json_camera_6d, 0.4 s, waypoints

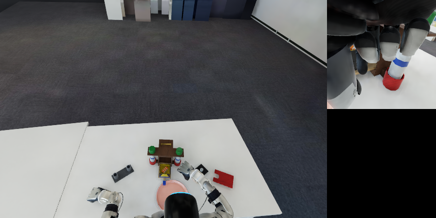R 118 391 1046, 6 63 78, 68 54 -49, 20, tips -11 -81 123, -12 -114 123, -1 -82 78, 13 -84 73, 29 -89 66. L -371 508 1021, 7 44 90, -96 -21 18, 75, tips 12 42 135, 11 137 134, 20 80 82, 32 83 75, 44 86 63. Camera 1125, 3 -68 -73
{"right": {"position": [0.118, 0.391, 1.046], "rotation": [0.728, -0.562, 0.393, 0.682, 0.542, -0.491], "gripper": 0.020, "thumb": [-0.011, -0.081, 0.123], "index": [-0.012, -0.114, 0.123], "middle": [-0.001, -0.082, 0.078], "ring": [0.013, -0.084, 0.073], "little": [0.029, -0.089, 0.066]}, "left": {"position": [-0.371, 0.508, 1.021], "rotation": [-0.270, 0.874, -0.403, -0.960, -0.214, 0.178], "gripper": 0.075, "thumb": [0.012, 0.042, 0.135], "index": [0.011, 0.137, 0.134], "middle": [0.020, 0.080, 0.082], "ring": [0.032, 0.083, 0.075], "little": [0.044, 0.086, 0.063]}}

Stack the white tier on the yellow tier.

{"right": {"position": [0.118, 0.391, 1.046], "rotation": [0.728, -0.562, 0.392, 0.682, 0.542, -0.491], "gripper": 0.023, "thumb": [-0.011, -0.081, 0.123], "index": [-0.012, -0.113, 0.123], "middle": [-0.001, -0.082, 0.078], "ring": [0.013, -0.084, 0.073], "little": [0.029, -0.089, 0.066]}, "left": {"position": [-0.370, 0.517, 1.032], "rotation": [-0.278, 0.872, -0.403, -0.958, -0.218, 0.188], "gripper": 0.073, "thumb": [0.012, 0.042, 0.135], "index": [0.011, 0.137, 0.134], "middle": [0.020, 0.080, 0.082], "ring": [0.032, 0.083, 0.074], "little": [0.044, 0.086, 0.063]}}
